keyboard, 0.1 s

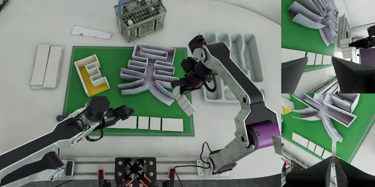R 173 718 275, -25 95 -17, 92 29 28, 7. L -42 729 195, 66 65 37, 67 -73 10, 51. Camera 861, 1 94 35, 100 -1 0

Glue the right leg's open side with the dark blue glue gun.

R> d13 r1 s3 q1 l1 x7 L> a5 f1 e1 j2 x1
